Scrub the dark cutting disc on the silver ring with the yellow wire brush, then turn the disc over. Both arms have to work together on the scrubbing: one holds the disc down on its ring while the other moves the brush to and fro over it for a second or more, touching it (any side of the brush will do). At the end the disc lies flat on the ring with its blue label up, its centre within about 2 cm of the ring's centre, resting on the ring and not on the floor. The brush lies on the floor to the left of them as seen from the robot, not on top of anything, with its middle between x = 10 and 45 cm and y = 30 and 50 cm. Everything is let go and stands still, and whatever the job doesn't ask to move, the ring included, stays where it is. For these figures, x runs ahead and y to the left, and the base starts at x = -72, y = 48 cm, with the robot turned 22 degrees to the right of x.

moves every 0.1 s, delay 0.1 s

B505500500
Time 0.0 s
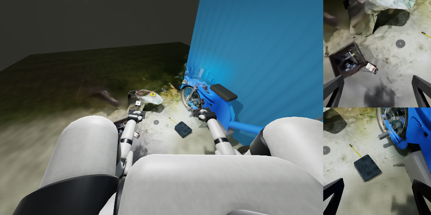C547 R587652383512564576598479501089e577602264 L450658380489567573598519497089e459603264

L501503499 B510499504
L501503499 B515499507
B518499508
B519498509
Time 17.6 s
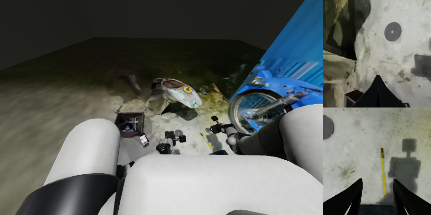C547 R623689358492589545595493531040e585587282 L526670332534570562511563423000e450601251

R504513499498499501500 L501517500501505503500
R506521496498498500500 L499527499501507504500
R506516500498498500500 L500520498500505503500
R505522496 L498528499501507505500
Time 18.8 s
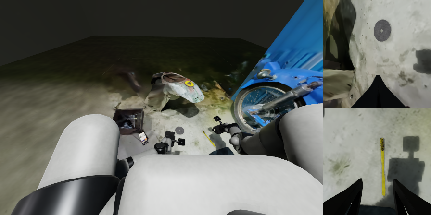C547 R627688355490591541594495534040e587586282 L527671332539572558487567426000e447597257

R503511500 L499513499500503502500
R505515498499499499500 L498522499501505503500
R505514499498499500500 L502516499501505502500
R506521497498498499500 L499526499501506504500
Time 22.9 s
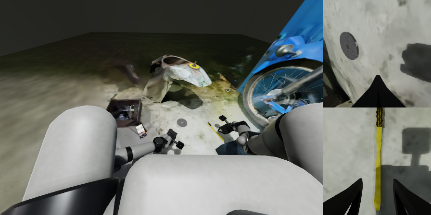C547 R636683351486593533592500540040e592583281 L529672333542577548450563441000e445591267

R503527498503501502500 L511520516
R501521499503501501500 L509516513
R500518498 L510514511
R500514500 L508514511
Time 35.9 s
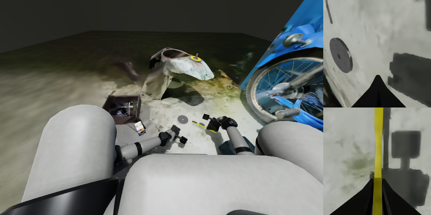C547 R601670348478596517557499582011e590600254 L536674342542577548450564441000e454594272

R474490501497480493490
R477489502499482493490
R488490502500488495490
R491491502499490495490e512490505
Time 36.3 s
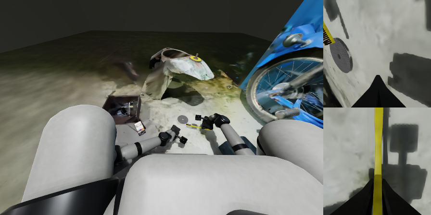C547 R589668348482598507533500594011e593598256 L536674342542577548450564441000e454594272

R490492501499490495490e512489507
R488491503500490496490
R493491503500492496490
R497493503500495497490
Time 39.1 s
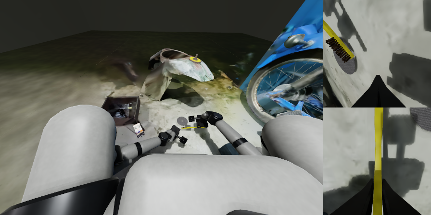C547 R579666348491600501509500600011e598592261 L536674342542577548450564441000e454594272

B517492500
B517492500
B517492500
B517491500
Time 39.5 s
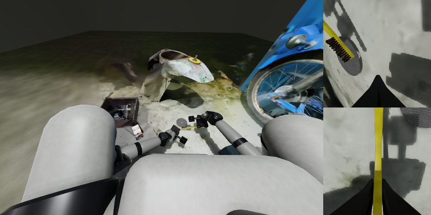C547 R579666348491600501509500600011e598592261 L536674342542577548450564441000e454594272

B517491500
B517491500
B517491500
B517491500
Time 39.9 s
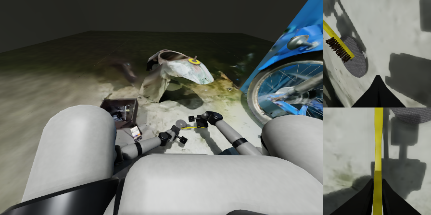C547 R579666348491600501509500600011e598592261 L536674342542577548450564441000e454594272

B517491500
B517491500
B517491500
B516491500
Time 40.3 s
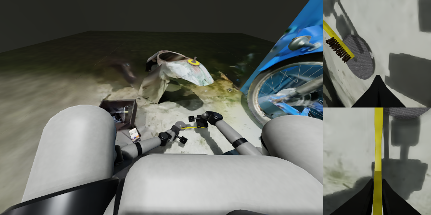C547 R579666348491600501509500600011e598592261 L536674342542577548450564441000e454594272

B516491500
B516491500
B517491500
B517491500
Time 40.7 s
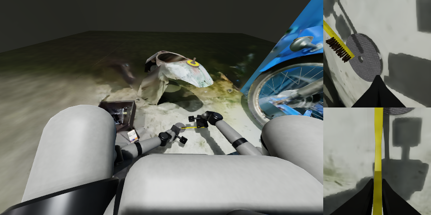C547 R579666348491600501509500600011e598592261 L536674342542577548450564441000e454594272

B517491500
B517491500
B517491500
B517491500
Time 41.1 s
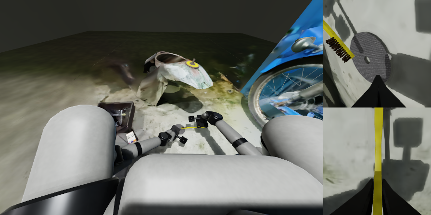C547 R579666348491600501509500600011e598592261 L536674342542577548450564441000e454594272

B516491500
B512493500
B507495500
hold
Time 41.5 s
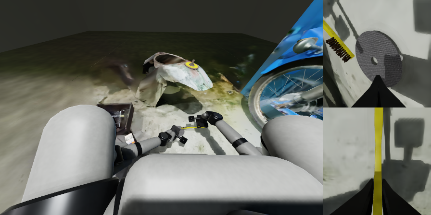C547 R579666348491600501509500600011e598592260 L536674342542577548450564441000e454594272

hold
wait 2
R501506500 L502508503
R503514500500501500490 L505518506501500500500
R503513500 L505517504
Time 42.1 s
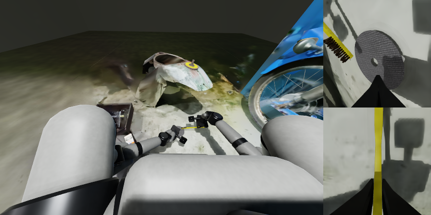C547 R580667348491600501508500600011e598592261 L536676344541577549450564442000e455594272

R501508500 L506511499
R500506502 L503506498
R502507501 L499505498
R496506502 L500502498
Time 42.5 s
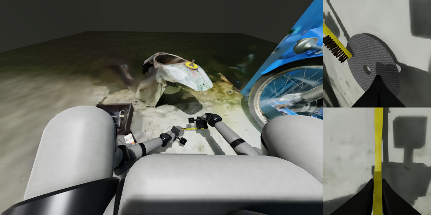C547 R581671348491600500509501600011e596593261 L537681344542576549450565442000e460596272

R490505503 L499502498
R482504502 L499502498
R477503501 L499502497
R480502502 L499502497
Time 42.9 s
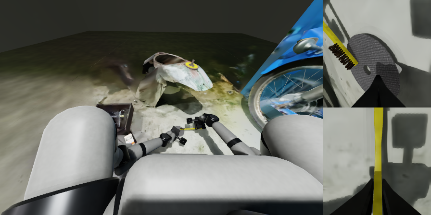C547 R576673349491600501508500600011e594594262 L537681344542576550451565443000e460596272

R485500502 L499502497
R499500501 L499502498
R508502499 L499502498
R517502498 L499502498
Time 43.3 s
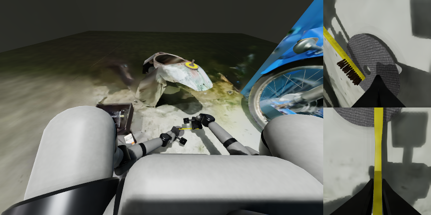C547 R572673349491600501508500600011e592595263 L537681344542576550451565442000e460596272

R524502498e512492499 L499501498
R523502498e511492499
R517502498
R504501500
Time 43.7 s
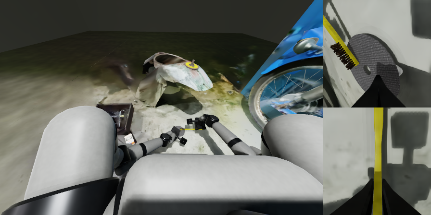C547 R579674348492600501508500600011e595593263 L538681344543576550451566442000e460596272

R493501501
R484502502
R478501502
R479501502
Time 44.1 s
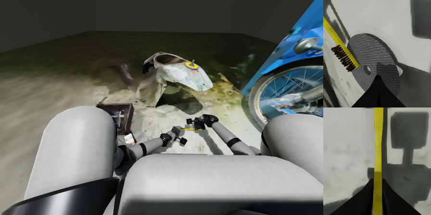C547 R576675349491600501508500600011e594594263 L538681344543576550451566443000e460596272

R485501502
R498500501
R508501499
R517502498
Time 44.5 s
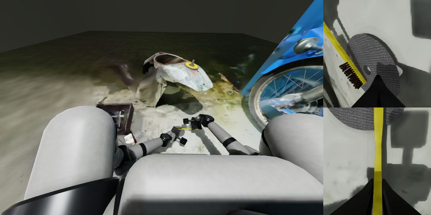C547 R571675350491600501508500600011e592595264 L538681344543576550451566443000e460596272

R524503497
R522503497
R516503497
R502503498
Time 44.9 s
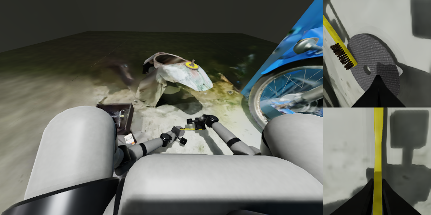C547 R579676349492600501508499600011e594593264 L538681344543576550451566443000e460596272

R494502500
R484502500
R477503501
R478503500
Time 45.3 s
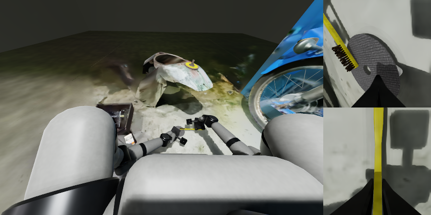C547 R578676349492600501509500600011e593594264 L538681344543576550451566443000e460596272

R484502501
R495495501 L497491497
R499490500 L494483494
R498490499 L490481496
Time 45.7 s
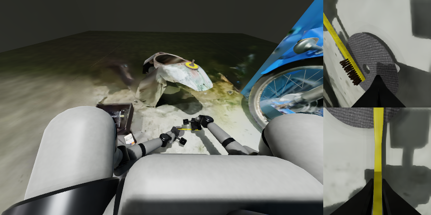C547 R572677350491600501509500600011e591595265 L536681343542576549451565442000e459596272

R496492497 L494479501
R496496495 L495480505502499498500
R496496496 L497482505502499499500
R496497496 L499484504
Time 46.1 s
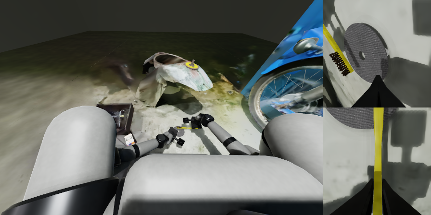C547 R571673351492600502509498600011e592594264 L531677340541577549451564441000e452594270

R496498495 L501484504502500498500
R497498495 L500484506502499498500
R497498495 L500484506
R497499495499502500490 L502484505
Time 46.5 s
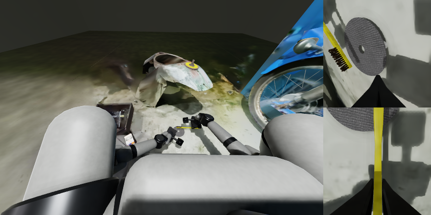C547 R570672350491600502509498600011e592594264 L529675340541577549452564440000e449593269

R498500495 L504487505
R498501495e503497500 L505489505
R498501496 L506489506
R499500497 L506489505
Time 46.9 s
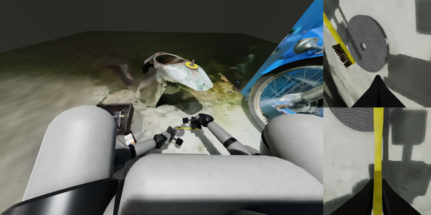C547 R570672349492600502510499600011e592594264 L528674340541577550452564441000e448592269

R500498501 L506489506
L507489506
L506491505
L504495502
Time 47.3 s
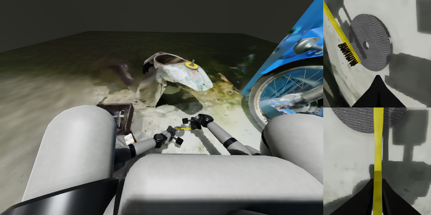C547 R569673348492600501510500599011e593594264 L528673341541576550452565441000e448592269

L502497500
L501497500
L501497501
hold
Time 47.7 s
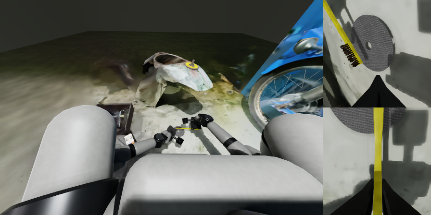C547 R569673348492600501510500599011e593594264 L529672341541576551452565441000e447592269

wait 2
R490498495 L486492499501498500500
R480498490500501501490 L473485499501496500500
R473498487500501502490 L464483498501495500500
R484500489 L474492498501497501500
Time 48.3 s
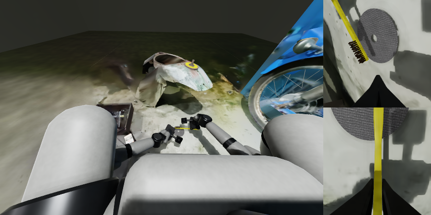C547 R565671347491600502512499599011e592595263 L524668341541575553455566440000e443590268

R481502487500500501490 L476490499501497500500
R475501487500501501490 L473484500502496499500
R466503482499501502490 L466480500503496499500
R477502487 L473490499501497501500
